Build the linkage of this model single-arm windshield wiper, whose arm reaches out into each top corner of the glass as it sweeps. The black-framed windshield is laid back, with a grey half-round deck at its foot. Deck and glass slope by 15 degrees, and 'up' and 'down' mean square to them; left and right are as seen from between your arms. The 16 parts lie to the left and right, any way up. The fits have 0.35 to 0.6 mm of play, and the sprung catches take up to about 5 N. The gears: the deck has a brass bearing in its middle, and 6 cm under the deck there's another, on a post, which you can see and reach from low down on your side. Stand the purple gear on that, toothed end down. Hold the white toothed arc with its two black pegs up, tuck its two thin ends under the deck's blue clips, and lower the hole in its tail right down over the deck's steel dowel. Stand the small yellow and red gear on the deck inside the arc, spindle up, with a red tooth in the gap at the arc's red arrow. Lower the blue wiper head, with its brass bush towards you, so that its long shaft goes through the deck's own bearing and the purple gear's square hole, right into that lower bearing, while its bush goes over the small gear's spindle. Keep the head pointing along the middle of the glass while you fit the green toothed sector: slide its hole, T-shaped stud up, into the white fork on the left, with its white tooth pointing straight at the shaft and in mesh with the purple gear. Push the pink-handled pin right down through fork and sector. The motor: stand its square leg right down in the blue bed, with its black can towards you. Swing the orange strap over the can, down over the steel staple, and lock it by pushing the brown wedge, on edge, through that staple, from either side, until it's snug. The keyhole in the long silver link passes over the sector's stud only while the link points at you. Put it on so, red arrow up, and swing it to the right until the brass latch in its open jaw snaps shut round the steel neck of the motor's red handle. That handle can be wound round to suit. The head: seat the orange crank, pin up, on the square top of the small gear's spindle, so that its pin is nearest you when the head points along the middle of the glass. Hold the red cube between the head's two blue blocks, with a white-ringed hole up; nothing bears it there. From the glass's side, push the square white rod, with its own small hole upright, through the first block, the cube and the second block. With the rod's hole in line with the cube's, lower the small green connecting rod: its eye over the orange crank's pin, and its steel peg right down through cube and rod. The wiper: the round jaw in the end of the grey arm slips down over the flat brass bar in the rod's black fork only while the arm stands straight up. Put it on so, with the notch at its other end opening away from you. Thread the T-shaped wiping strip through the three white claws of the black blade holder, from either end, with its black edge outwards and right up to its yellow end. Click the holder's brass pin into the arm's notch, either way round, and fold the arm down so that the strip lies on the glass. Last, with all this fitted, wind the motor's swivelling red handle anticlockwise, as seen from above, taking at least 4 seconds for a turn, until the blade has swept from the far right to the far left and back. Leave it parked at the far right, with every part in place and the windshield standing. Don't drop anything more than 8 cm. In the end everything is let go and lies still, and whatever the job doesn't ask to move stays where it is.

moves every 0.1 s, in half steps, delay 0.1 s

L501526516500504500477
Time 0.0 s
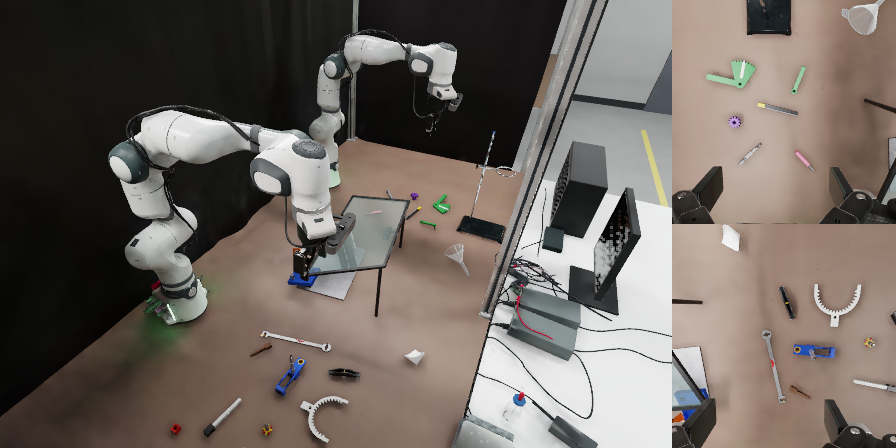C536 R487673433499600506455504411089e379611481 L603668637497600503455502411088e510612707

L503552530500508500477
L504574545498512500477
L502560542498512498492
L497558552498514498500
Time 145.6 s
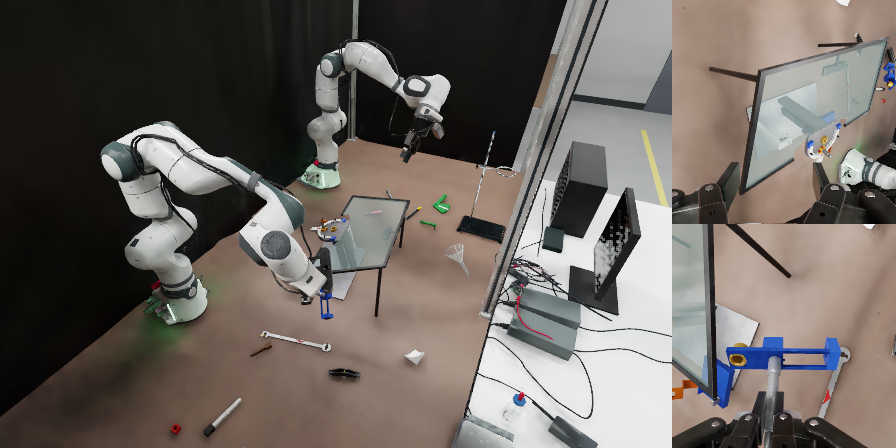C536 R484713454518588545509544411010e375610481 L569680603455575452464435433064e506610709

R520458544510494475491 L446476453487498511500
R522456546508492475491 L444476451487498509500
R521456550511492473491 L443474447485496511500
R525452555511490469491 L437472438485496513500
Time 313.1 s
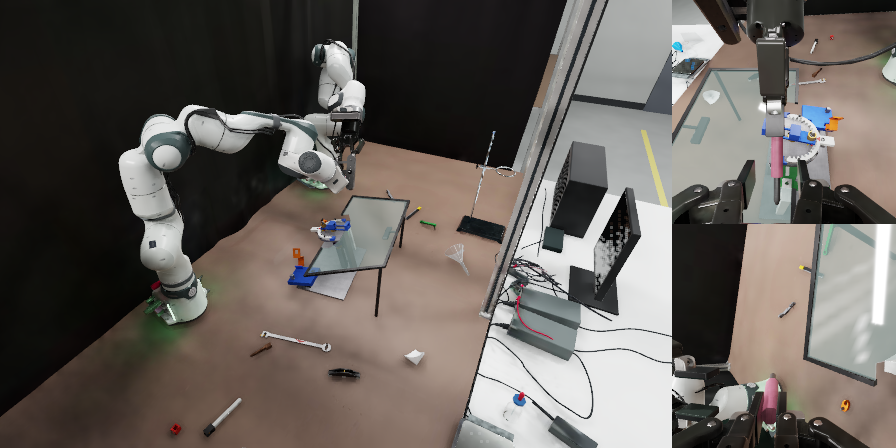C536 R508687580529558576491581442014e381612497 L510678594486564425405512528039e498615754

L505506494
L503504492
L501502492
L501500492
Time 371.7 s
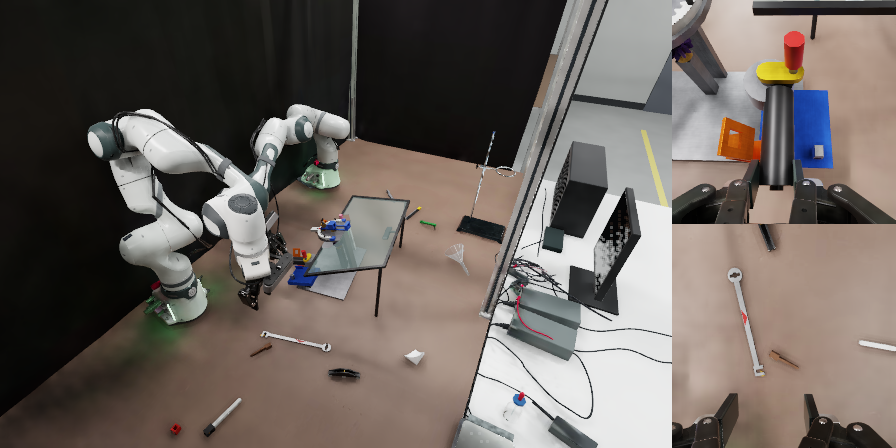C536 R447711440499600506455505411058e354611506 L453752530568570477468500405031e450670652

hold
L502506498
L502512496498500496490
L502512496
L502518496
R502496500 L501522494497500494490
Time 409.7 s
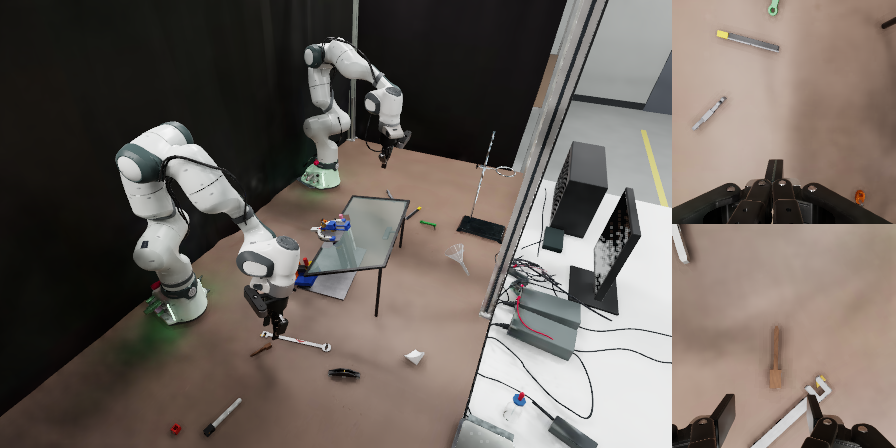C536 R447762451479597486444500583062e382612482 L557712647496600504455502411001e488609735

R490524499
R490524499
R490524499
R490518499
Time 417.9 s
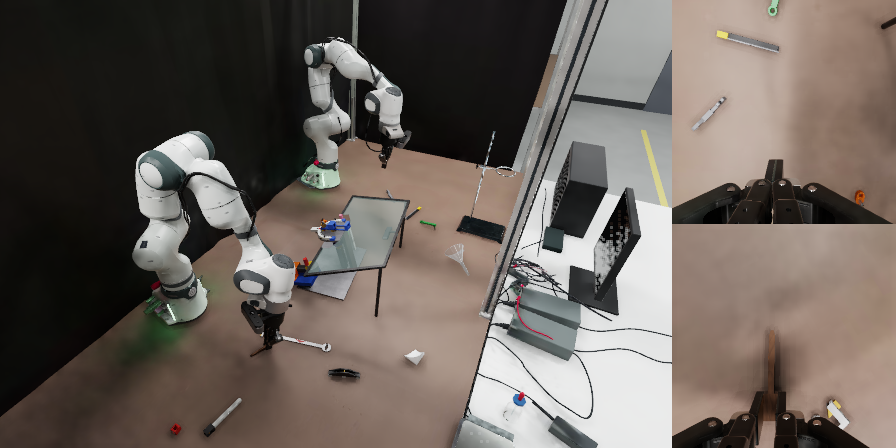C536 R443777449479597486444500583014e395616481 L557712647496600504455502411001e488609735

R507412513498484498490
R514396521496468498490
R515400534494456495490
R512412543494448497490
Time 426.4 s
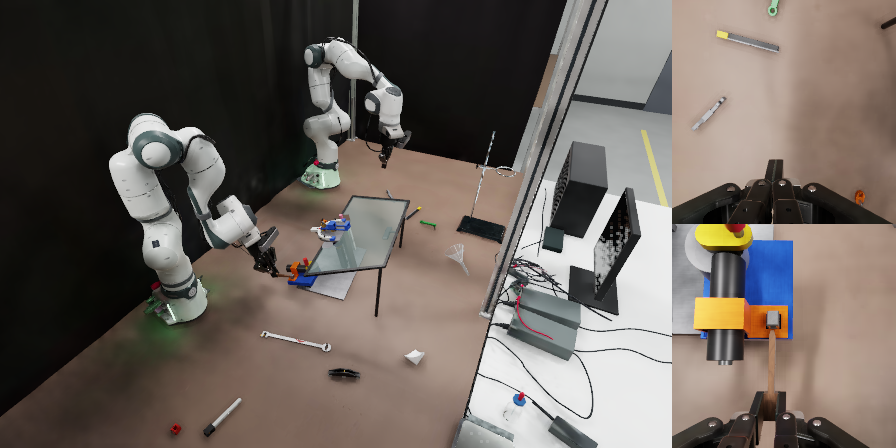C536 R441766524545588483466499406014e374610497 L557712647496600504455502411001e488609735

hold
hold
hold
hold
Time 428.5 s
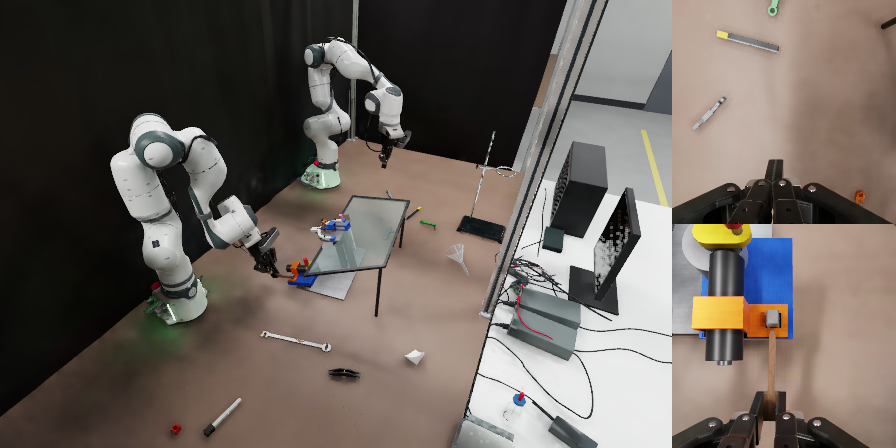C536 R442766524545588482466499406014e375610497 L557712647496600504455502411001e488609735

hold
hold
R496500500
R496500500
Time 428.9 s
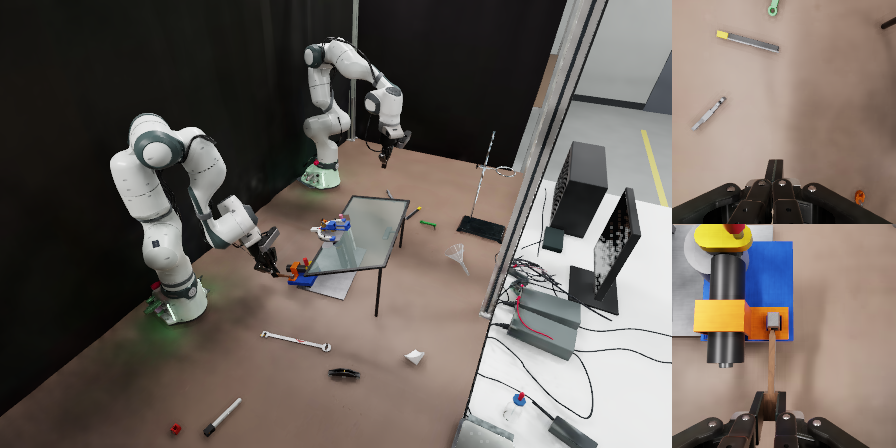C536 R442766524545587483465499406014e374610497 L557712647496600504455502411001e488609735

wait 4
R502500500
R506500499
R508498497
R512498497
R514498495
R517498494
R519496494
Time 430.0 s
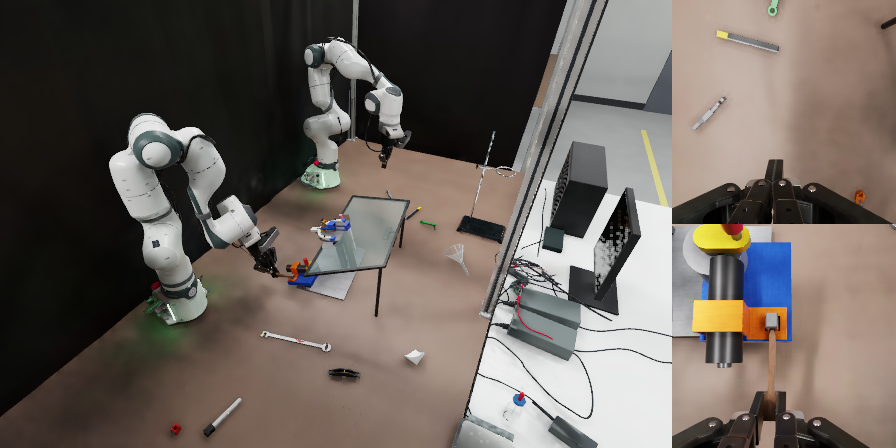C536 R442765524546587482465499406014e374610497 L557712647496600504455502411001e488609735

R523496494
R523496494
R527496494
R527496494
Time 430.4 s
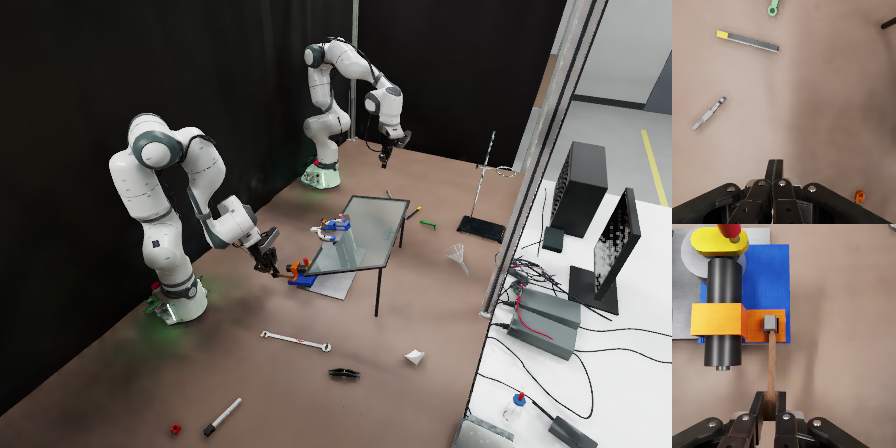C536 R442765523546587482465499406014e374610496 L557712647496600504455502411001e488609735

R525498494
R519500494
R519500494
R519500494
R519500494
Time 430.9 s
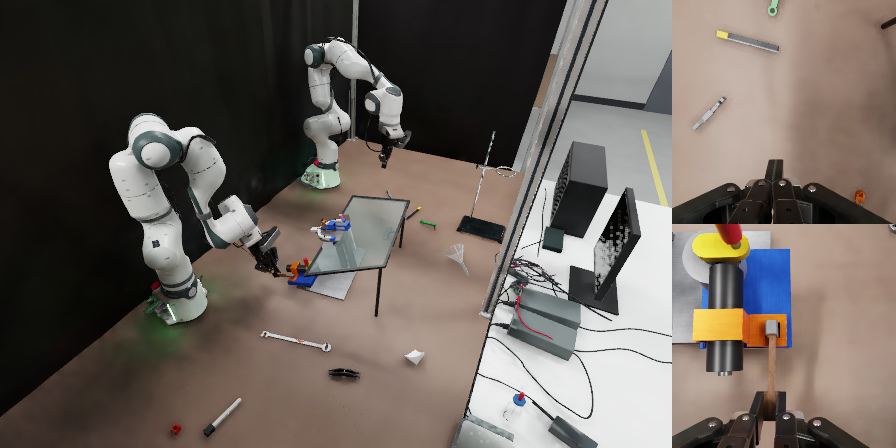C536 R443765523546587482464500407014e374610496 L557712647496600504455502411001e488609735

R517500494
R514500495
R508502497
R506504499
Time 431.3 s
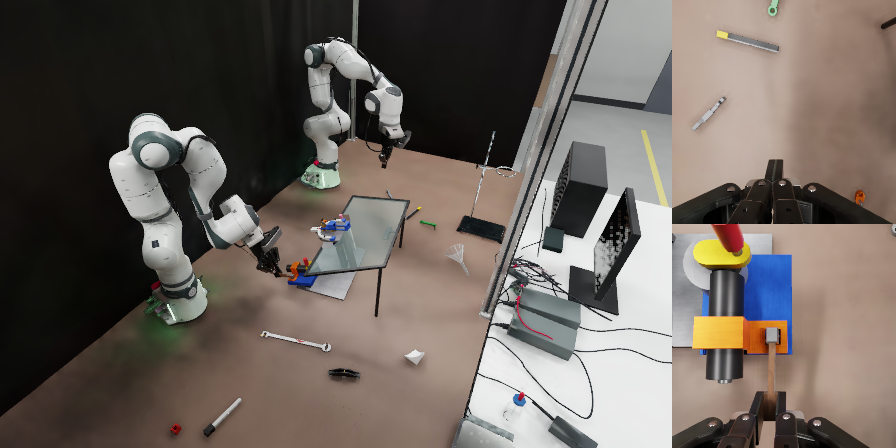C536 R445764523545587483465499406014e374610496 L557712647496600504455502411001e488609735

R502506500
R498506500
R498506502
R496506502
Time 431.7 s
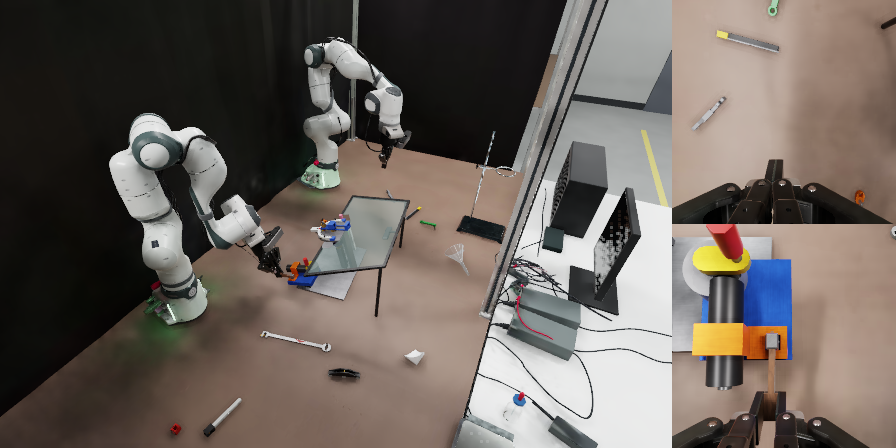C536 R446764522546587482465499406014e374610496 L557712647496600504455502411001e488609735

R496506502
R502506500498500498490
R506504497
R512502495499500494490
R514500495499500494490
R516498495499502494490
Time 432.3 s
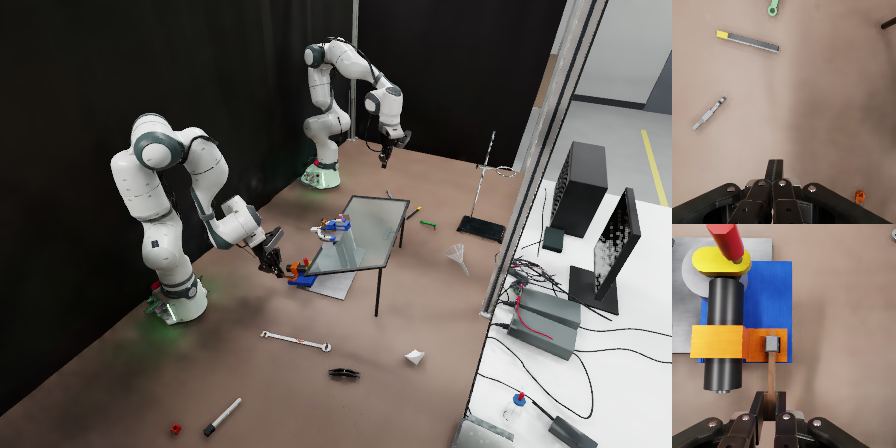C536 R447765522546587482466498406014e375610496 L557712647496600504455502411001e488609735

R521496494501502494490
R521496494501502494490
R521494494
R518494496
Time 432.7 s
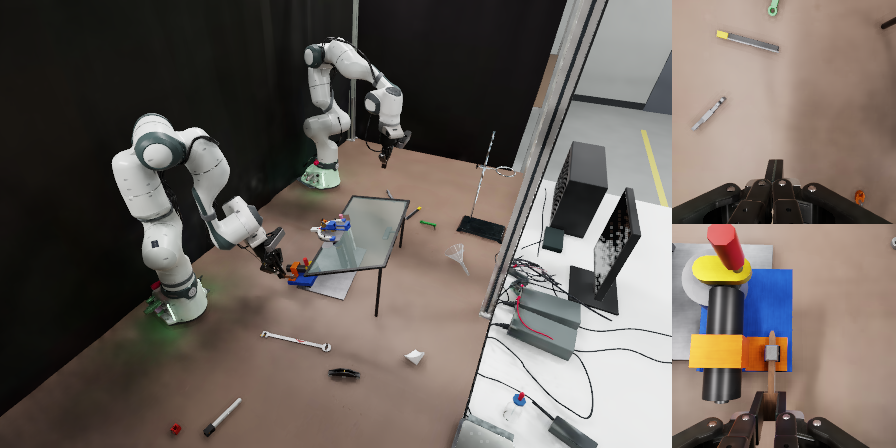C536 R449764521547586481466498406014e376610496 L557712647496600504455502411001e488609735

R516494495
R516494495
R519494494
R519494494
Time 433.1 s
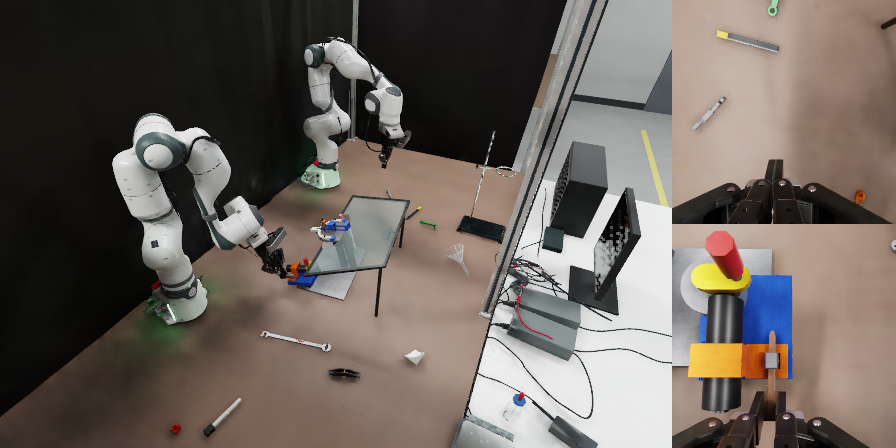C536 R450764521548586481466498406014e377610496 L557712647496600504455502411001e488609735

R519494494
R519494494
R519494494
R519494494
R519494494
R519494494
R519494494
R508496497500502496514
R500500500500502496509
R494488501500502496509
R485476507
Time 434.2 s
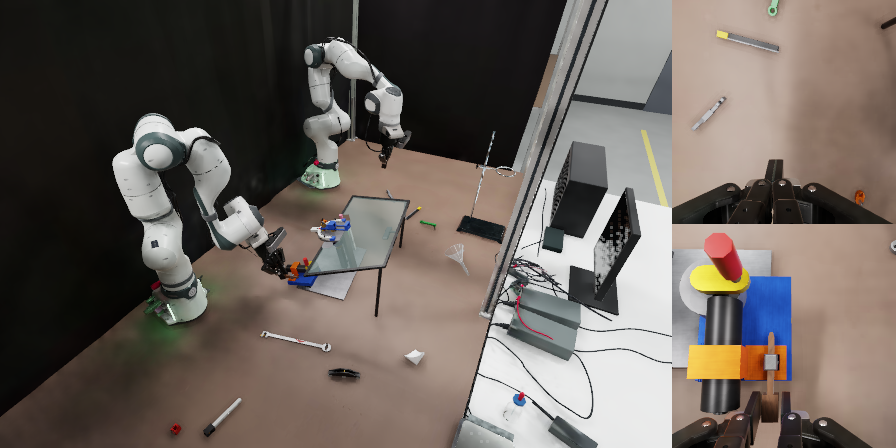C536 R450764520548586481466498406022e377610496 L557712647496600504455502411001e488609735

R471454513
R458432518
R458434518
R463446513503498492500
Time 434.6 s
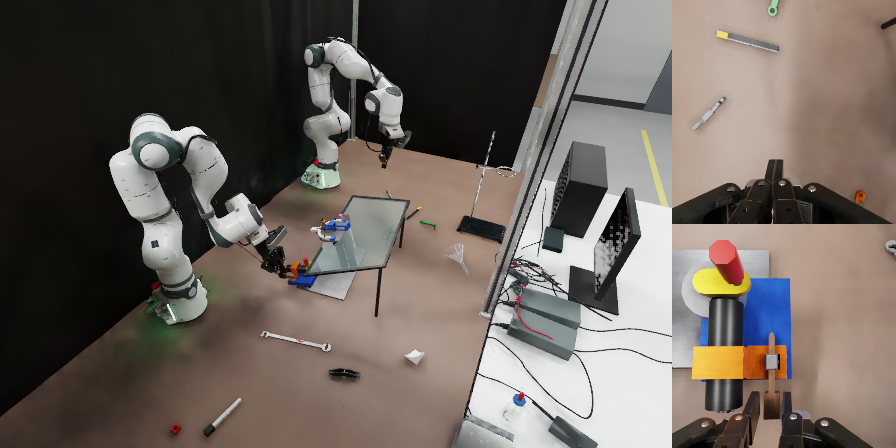C536 R450761521546586479464497407022e373610495 L557712647496600504455502411001e488609735

R467462505503498492500
R472478503
R475486506
R479488508
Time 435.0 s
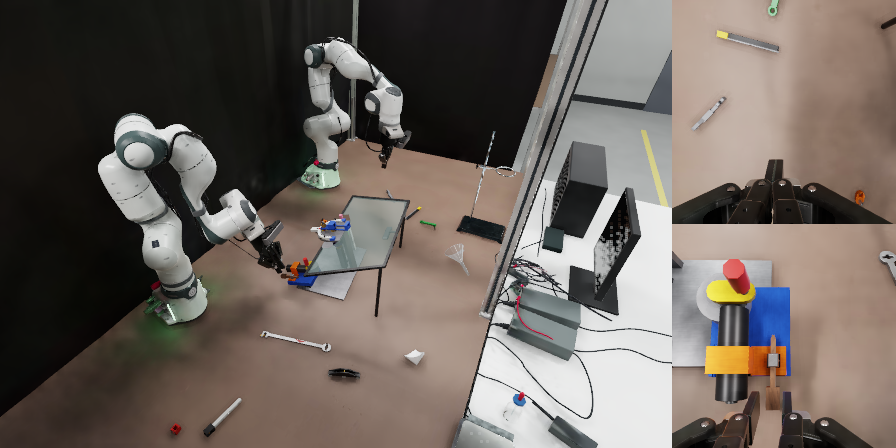C536 R448757521548585480465498406022e365609493 L557712647496600504455502411001e488609735

R483488508
R489488505
R496490502
R498494500
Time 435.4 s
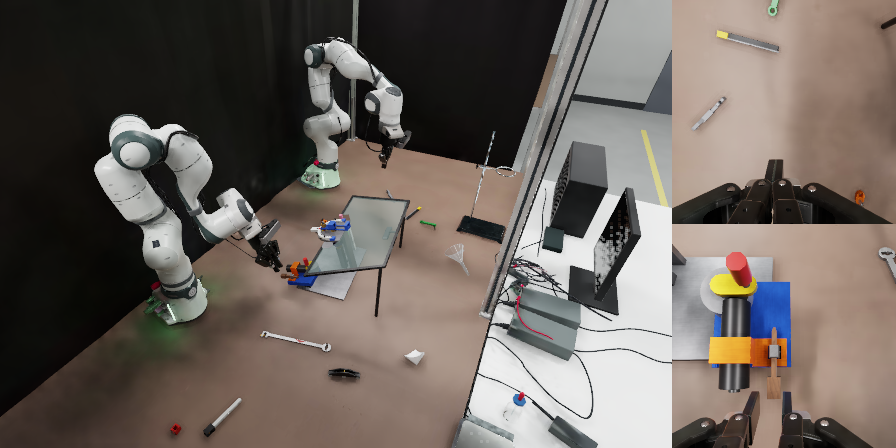C536 R445756523549585481465499406022e362609493 L557712647496600504455502411001e488609735

hold
hold
R502504500
R502504502
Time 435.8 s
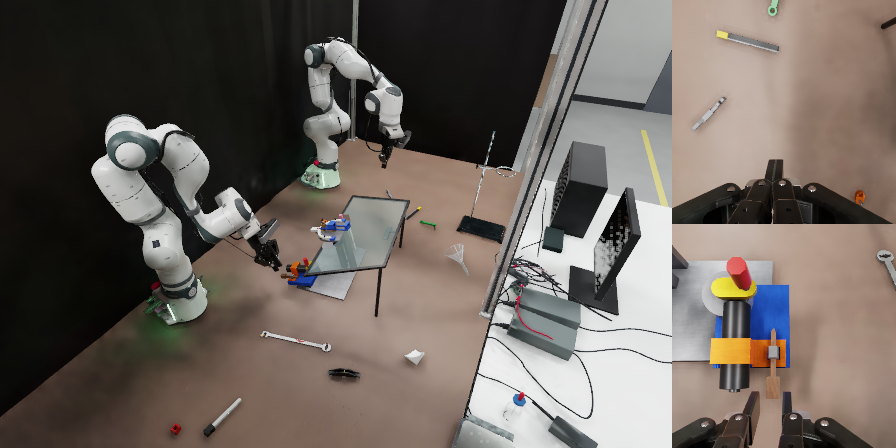C536 R445755522550585481465499406022e360609492 L557712647496600504455502411001e488609735

R502504502
R502504502
R502504502
R502504502
R502504502
R502504502
R502504502
R502504502
R502504502
R502504502
R502502502
R502502500
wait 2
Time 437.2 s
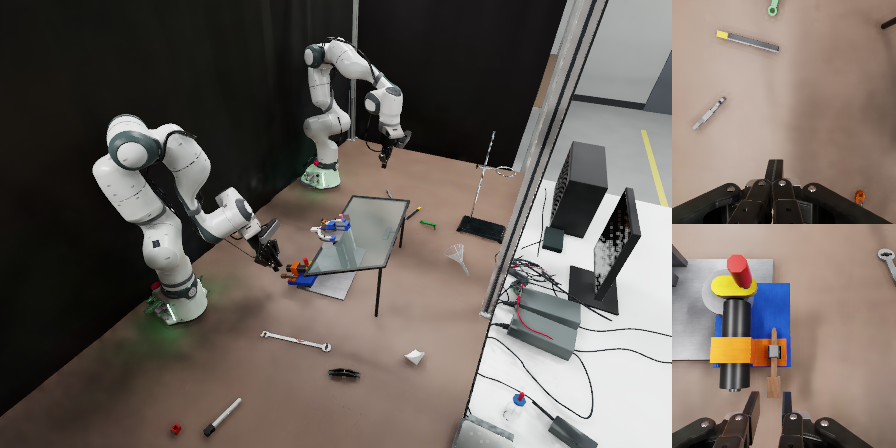C536 R445755523549585481465499406022e361609492 L557712647496600504455502411001e488609735

hold
hold
hold
R522458500502500502514
R544416502502500502514
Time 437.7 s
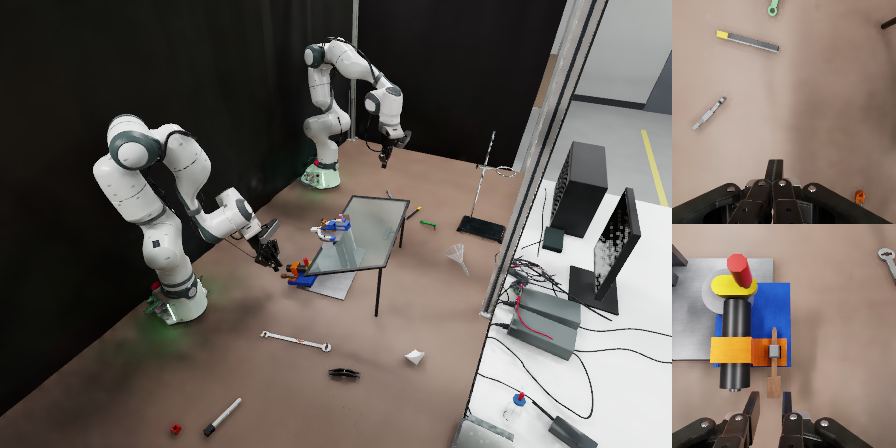C536 R445755523548585481465499406022e360609492 L557712647496600504455502411001e488609735

R564376502502498500514
R572348501504496496500
R569340494504496498500
R563344494506496505500
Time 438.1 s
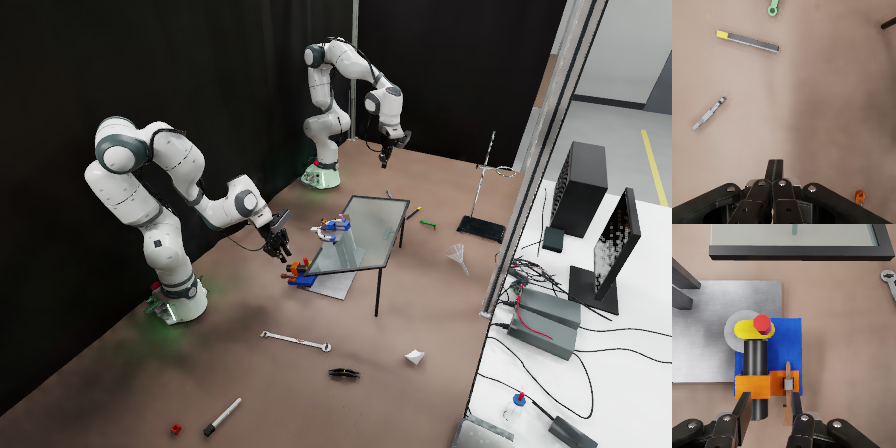C536 R456741524544588482465498406036e354609487 L557712647496600504455502411001e488609735

R551406491506498505500
R541464488
R527512486
R519534488
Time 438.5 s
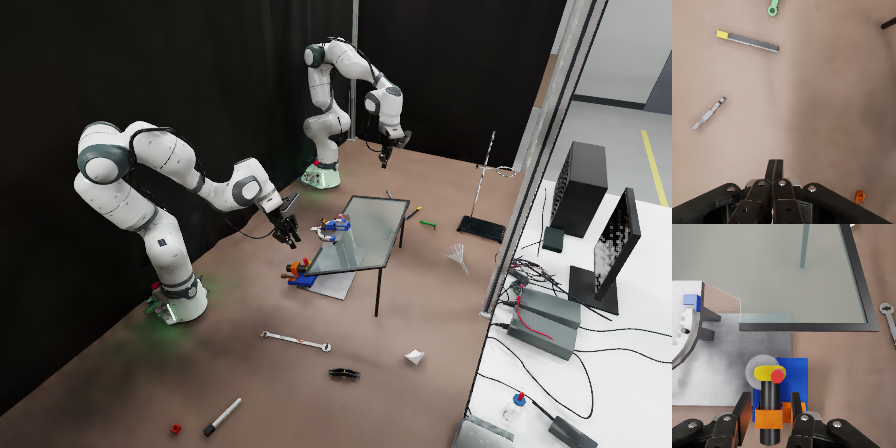C536 R464726523544589486467501406036e348611480 L557712647496600504455502411001e488609735

R521536492
R523532488
R525524486
R523520486
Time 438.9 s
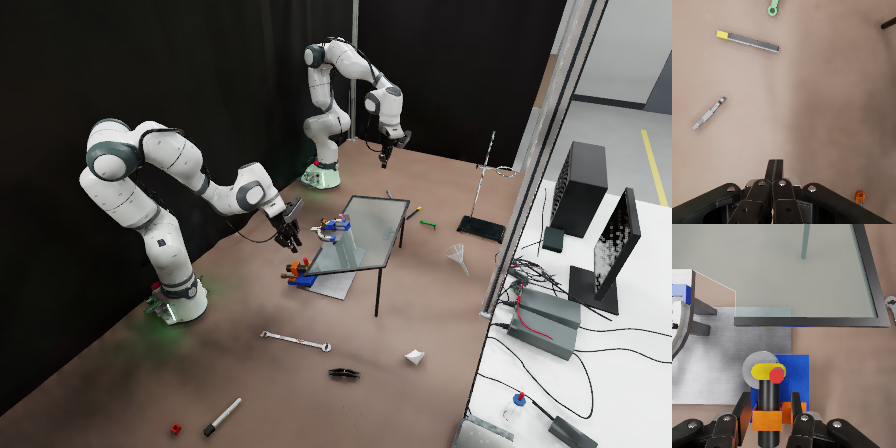C536 R465731523542590486467501406036e353610483 L557712647496600504455502411001e488609735

R521518488
R519516488
R519514490
R515510489
